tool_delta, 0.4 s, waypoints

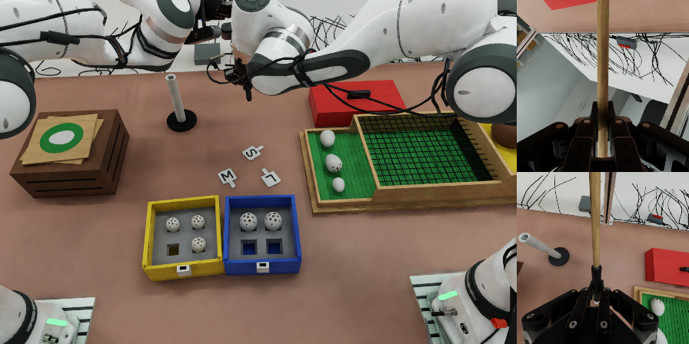R -35 630 798, -6 91 40, 98 -2 19, 17. L -55 481 923, 65 49 58, -76 48 44, 11. Camera 869, 0 80 60, 100 0 0

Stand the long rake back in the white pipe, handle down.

R499501500500500500528 L501501498500500500490
